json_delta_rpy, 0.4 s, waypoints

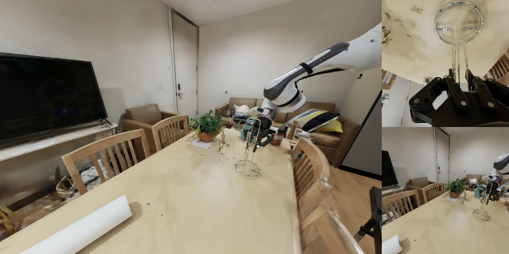R 581 -29 141, -5 69 -72, -100 -7 0, 34. Camera 366 503 456, 74 -56 -37, -60 -80 -1

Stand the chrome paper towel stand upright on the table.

{"arm": {"position": {"x": -1.2, "y": -1.6, "z": -18.0}, "rotation": {"roll": -1.4, "pitch": -0.9, "yaw": 0.2}, "grip": 0.00}}
